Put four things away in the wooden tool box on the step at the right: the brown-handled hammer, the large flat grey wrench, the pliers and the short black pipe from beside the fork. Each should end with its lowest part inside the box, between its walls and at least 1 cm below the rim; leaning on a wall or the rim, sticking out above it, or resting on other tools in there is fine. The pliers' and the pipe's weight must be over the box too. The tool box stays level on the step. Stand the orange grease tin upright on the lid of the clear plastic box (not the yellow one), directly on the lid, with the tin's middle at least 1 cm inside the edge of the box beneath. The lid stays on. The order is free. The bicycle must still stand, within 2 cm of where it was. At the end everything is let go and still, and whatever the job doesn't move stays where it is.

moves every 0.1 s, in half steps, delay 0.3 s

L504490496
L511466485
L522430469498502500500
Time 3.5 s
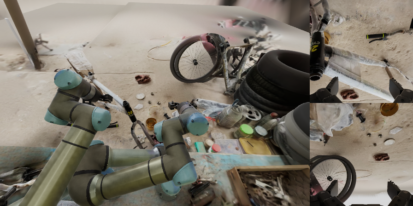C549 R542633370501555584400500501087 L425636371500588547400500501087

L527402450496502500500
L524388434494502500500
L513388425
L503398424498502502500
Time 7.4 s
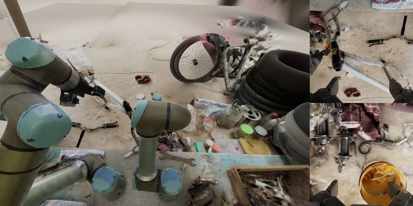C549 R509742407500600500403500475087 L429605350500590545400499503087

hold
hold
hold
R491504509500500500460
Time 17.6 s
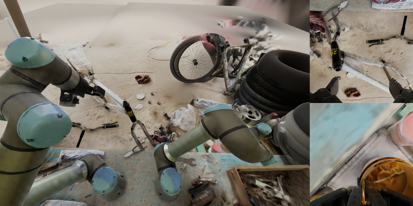C549 R678741343500600500430500571005 L429605350500590545400499503087

R500502500500500500518
R500500500500500500506
hold
hold
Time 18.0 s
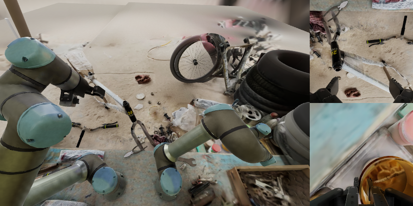C549 R678742343500600500430500571020 L429605350500590545400499503087

R500488500
R500476500
R502464500500500500527
R504460500500500498527
R504460500500500498526
R502460500500500498513
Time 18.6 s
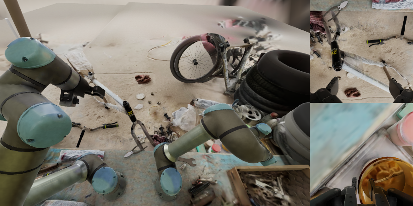C549 R678740343499600500430499571024 L429605350500590545400499503087

R502460500
R502460500
R504462500
R504474500
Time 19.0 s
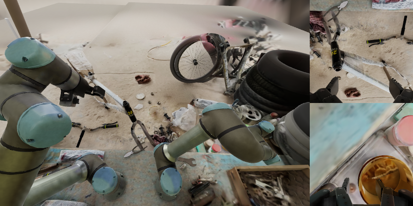C549 R678734343499600500430500571050 L429605350500590545400499503087

R504486500
R502494500
R502494500
R502496500
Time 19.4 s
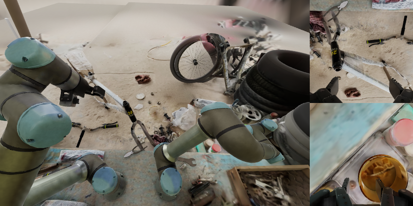C549 R678730343499600500430500571050 L429605350500590545400499503087

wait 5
R498496498
R490488499500494500500
R478480495500488502500
R463470492500480502500
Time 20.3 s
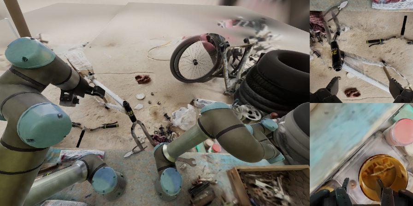C549 R678729343500600500430500571050 L429605350500590545400499503087

R451462491500476502500
R439454488500470502500
R427448486500466502500
R413444485502460502500
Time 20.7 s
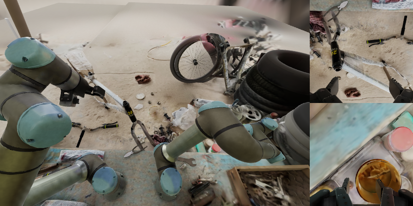C549 R674725342499600500424500565050 L429605350500590545400499503087

R403442484502456502500
R393444481502450504500
R384446477500448504500
R376450478502444504500
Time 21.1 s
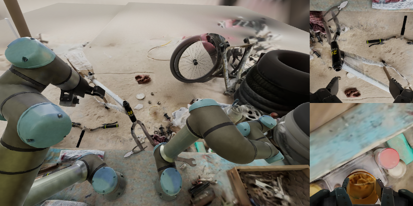C549 R661715340499600500412499547050 L429605350500590545400499503087

R368454476502444502500
R362462474504442502500
R358470473502440502500
R356480473504438504500
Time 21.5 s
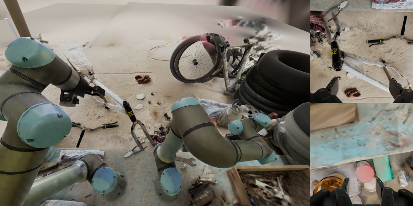C549 R640705336497600500401497516050 L429605350500590545400499503087

R356490471502436504500
R356500471504438504500
R358510471504438502500
R360518473504440502500
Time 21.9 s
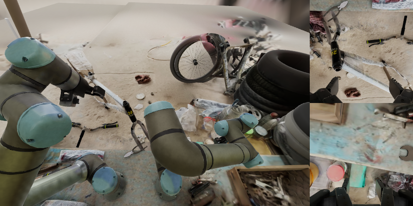C549 R614700331495600500403495478050 L429605350500590545400499503087

R366526474504440504500
R374534476504442504500
R382542477506442504500
R390546479506446502500
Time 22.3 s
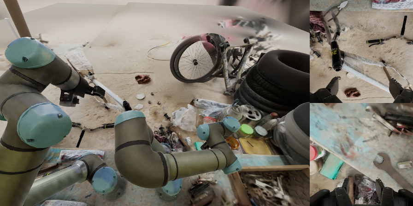C549 R589701326494600501418495442050 L429605350500590545400499503087

R401548480506448502500
R411550481504454502500
R421550485504456502500
R431548486504462502500
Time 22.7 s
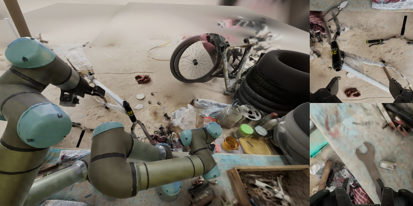C549 R568709322492600501444496417050 L429605350500590545400499503087

R441544488504466502500
R451540491504472502500
R462534494502476502500
R472526496502482502500
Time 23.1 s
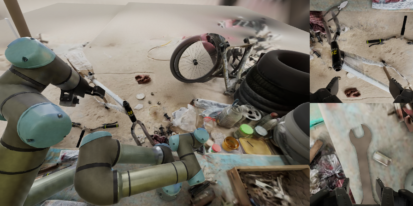C549 R554717319491600501468498405050 L429605350500590545400499503087

R482516497500490502500
R492508498
R498504500
hold
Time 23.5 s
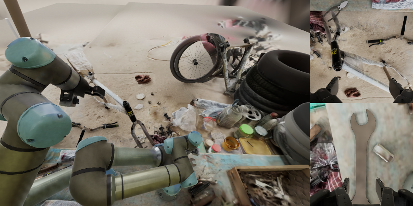C549 R548722318490599502481500402050 L429605350500590545400499503087

hold
hold
hold
hold
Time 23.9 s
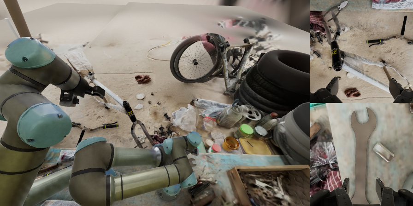C549 R548723318490599502482500402050 L429605350500590545400499503087

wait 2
R500512500
R500524502500502500500
R500534502
R502532504500504500500
R502532504
R502532504502504500500
R500532502
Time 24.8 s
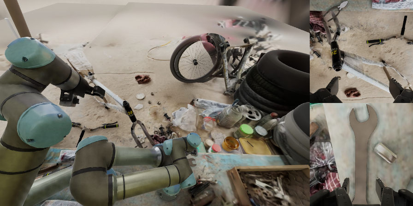C549 R548727318490599501481499402050 L429605350500590545400499503087

R500520502
R500510502
R500504502
R498510502
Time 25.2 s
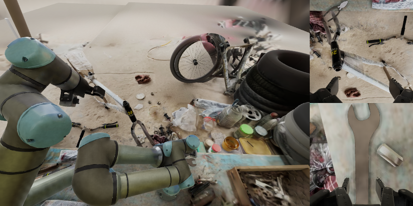C549 R548733318490599502479500402050 L429605350500590545400499503087

R496514502
R496510500500500500460
R498504500500500500460
R500498500500500500460
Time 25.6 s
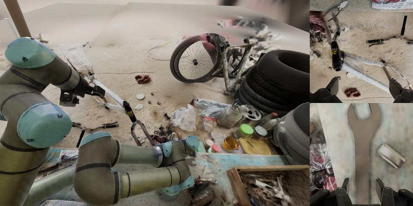C549 R548735318490599502479500402050 L429605350500590545400499503087

R500500502500500500468
R498494500500500500476
R502498500500500500476
R500494500500500500476
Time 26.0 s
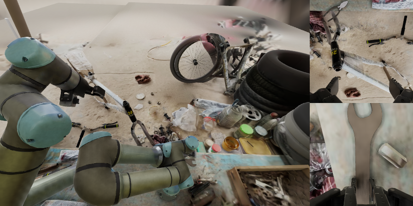C549 R548735318490599502479500402025 L429605350500590545400499503087

hold
hold
hold
hold
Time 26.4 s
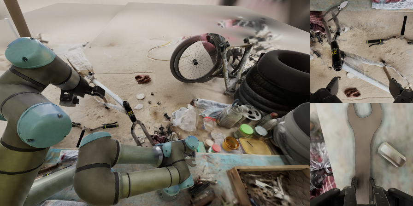C549 R547735318489599502479500402025 L429605350500590545400499503087

R500486504
R500476508
R499468510
R499468512
R499468510
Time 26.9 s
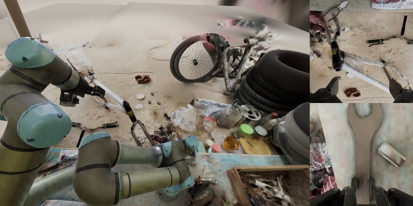C549 R548734319490599502479500402025 L429605350500590545400499503087

R501468512
R500476508
R500488506
hold
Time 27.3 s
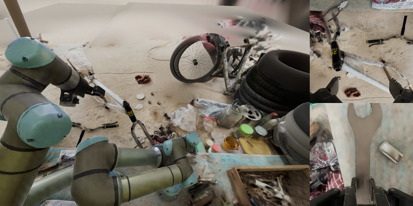C549 R548728320490599502479500402025 L429605350500590545400499503087

hold
hold
R502496502
R518482503
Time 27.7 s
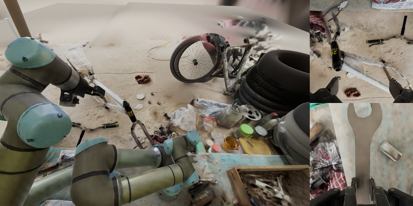C549 R548726321490599502479500402025 L429605350500590545400499503087

R544460505500498500490
R572438506500496500490
R599420506500494498490
R625408504
R648402501500494500490
R672400493498492500490
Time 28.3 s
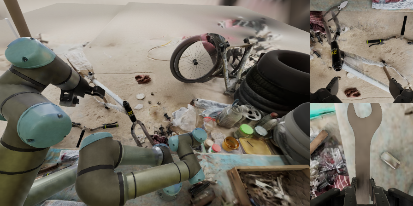C549 R557718322490599502481500402025 L429605350500590545400499503087

R693402484498490500490
R713410471500492500490
R730420456500492500490
R739436441500492500490
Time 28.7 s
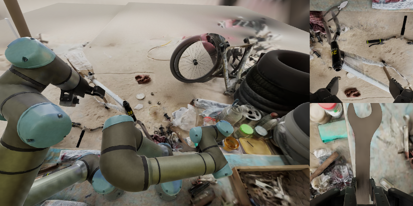C549 R580703323490600502484500401025 L429605350500590545400499503087

R746452425498490500490
R745472407500490500490
R738490391500490500490
R725508378500492500490
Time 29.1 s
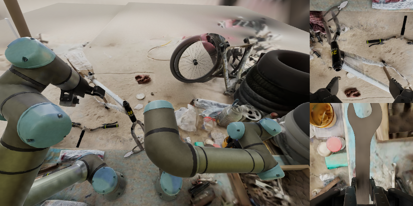C549 R625686314491600501490500400025 L429605350500590545400499503087

R710524367500492502490
R692538360500492502490
R670548359500492502490
R644558365500492502490
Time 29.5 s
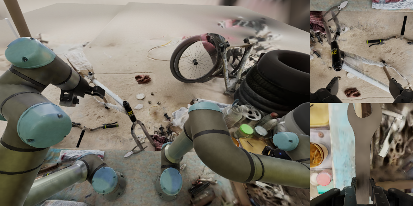C549 R668685295491600500496500400025 L429605350500590545400499503087

R619558374500492502490
R595554388500494500490
R572548405
R552538429500498500490
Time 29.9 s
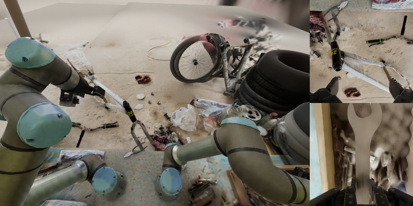C549 R696692274490599500501500400025 L429605350500590545400499503087

R531524456
R513512479
R502504492
R498500496
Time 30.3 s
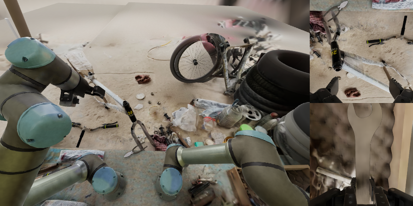C549 R711702255490599500504500400025 L429605350500590545400499503087

hold
hold
hold
R500498496
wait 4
R500510500
R500522500
R500534500
R500538500
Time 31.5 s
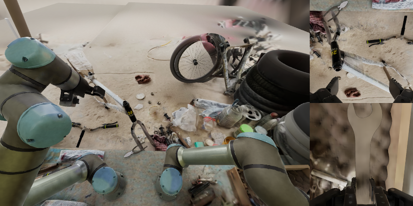C549 R712703254490599500504500400025 L429605350500590545400499503087

R500536500
R500536500
R498536500
R498538500
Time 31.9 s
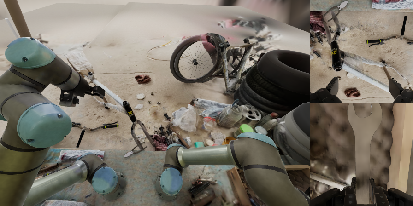C549 R712708254490600500504500400025 L429605350500590545400499503087

R498538500
R500536500
R498530500
R500522500
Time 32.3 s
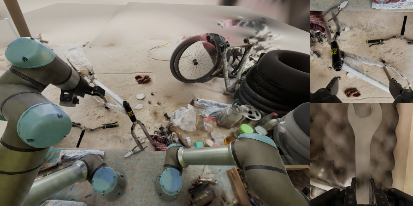C549 R712713254490600500504500400025 L429605350500590545400499503087

R498514500500500502518
R500510500500500502518
R498506500500500500518
R500506502500500500510
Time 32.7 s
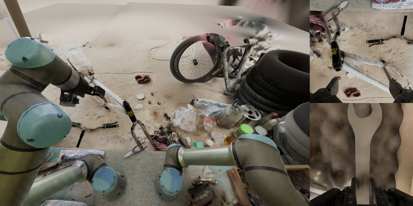C549 R712717254490599500504500400025 L429605350500590545400499503087

R498504502
hold
R498490502
R500478502
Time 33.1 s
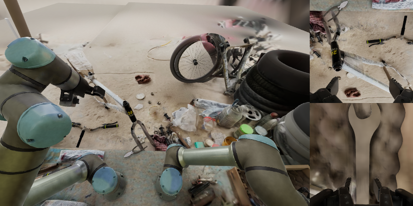C549 R712718253490599500504500400043 L429605350500590545400499503087

R500478502
R500476502500500500510
R498474502500500500510
R500464502500500500509
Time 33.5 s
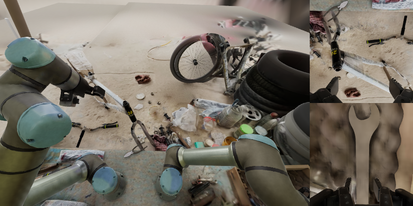C549 R712716253489599500504500400043 L429605350500590545400499503087

R500464502
R500464502
R500464502
R500464500
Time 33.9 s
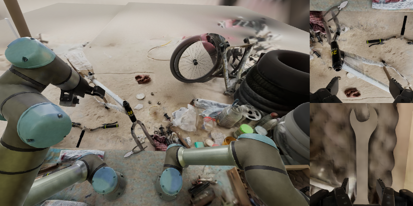C549 R712712254489599500504500400052 L429605350500590545400499503087

R500464502
R500476502
R500488502
hold
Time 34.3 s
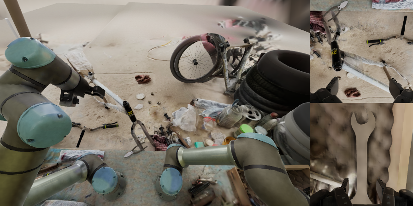C549 R712706253489599500504500400052 L429605350500590545400499503087

hold
R497494512
R482480541500496500500
R461460587498494500500
R432442632498492498500
R402430666498490498500
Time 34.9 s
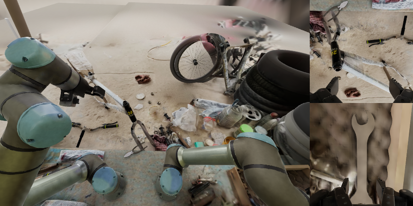C549 R711703254489599500504500400052 L429605350500590545400499503087

R369422690500488498500
R334420707500486498500
R297426711500486498500
R358454635500490498500
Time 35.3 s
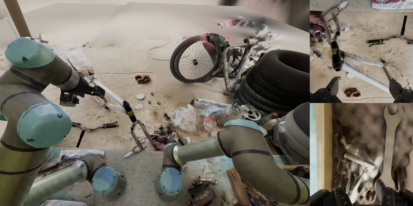C549 R698693278490600498510499400052 L429605350500590545400499503087

R339462626500490498500
R301472624498488498500
R318476611498488498500
R309488590500488498500
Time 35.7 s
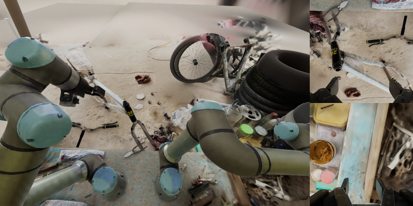C549 R669681309492600497517499401052 L429605350500590545400499503087

R282506577500486498500
R302504570500488498500
R308518546500488498500
R291536529500488498500
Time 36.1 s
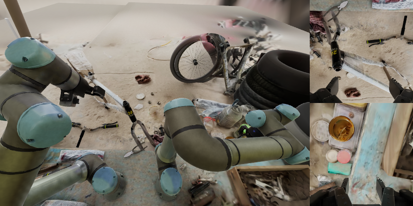C549 R635678328493600496524497403052 L429605350500590545400499503087

R217560523500482498500
R245572498500484498500
R276584478500486498500
R310586466502488498500
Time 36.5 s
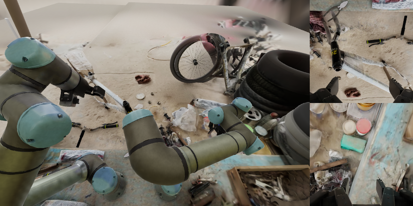C549 R594682337495600495532497405052 L429605350500590545400499503087

R343582464502488498500
R380572465502490500500
R414558471500492500500
R449536481
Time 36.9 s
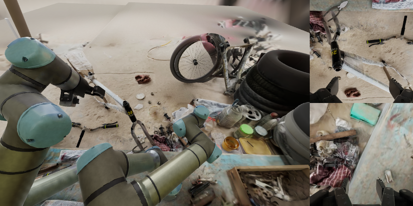C549 R555697333497600495540497409052 L429605350500590545400499503087

R475516491
R494504498
hold
hold
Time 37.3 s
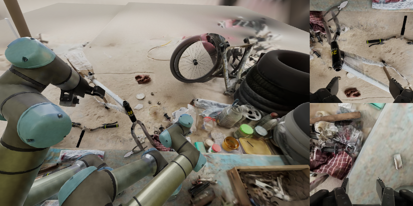C549 R540706328497600495544497410052 L429605350500590545400499503087

hold
R496502502
R488502507
R477500515500498498500
R463500524
R450498531500496498500
R438500536502496498500
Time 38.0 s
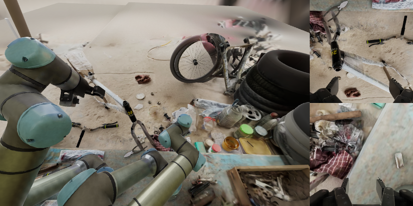C549 R539707329497600495544497410052 L429605350500590545400499503087

R422500539
R408502536502496498500
R394502531502496498500
R383504523502494498500
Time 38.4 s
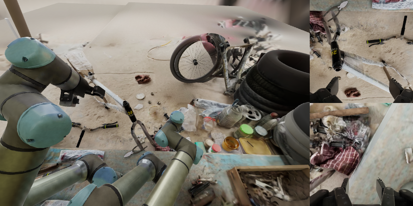C549 R530707334499600495546496411052 L429605350500590545400499503087

R375504516504496498500
R368506504504496498500
R363508492504496500500
R365510480502494500500
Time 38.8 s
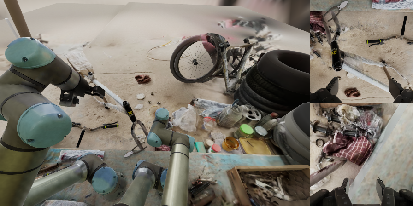C549 R510707339500600496549497413052 L429605350500590545400499503087

R370510470
R379510459502496500500
R391510455502496502500
R405508454
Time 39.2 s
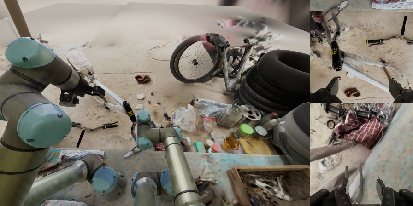C549 R486709338501600498551498414052 L429605350500590545400499503087

R423506457
R444504465502498500500
R467504478
R483502491
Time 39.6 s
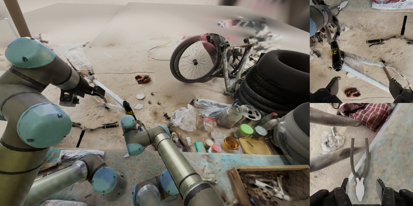C549 R467711330500600499553499415052 L429605350500590545400499503087

R496500498
hold
hold
hold
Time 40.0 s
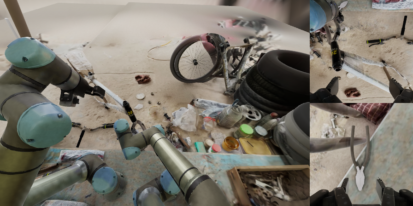C549 R462711326501600500554500416052 L429605350500590545400499503087

R500510502
R500522502
R500534502
R500536500
R502536500
R502536500
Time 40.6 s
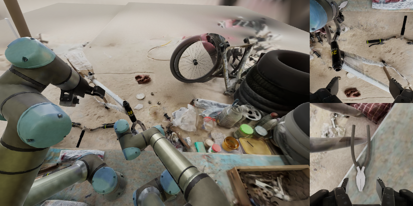C549 R461713326500600500554500416052 L429605350500590545400499503087

R502534502
R500534502
R502534502
R502534500
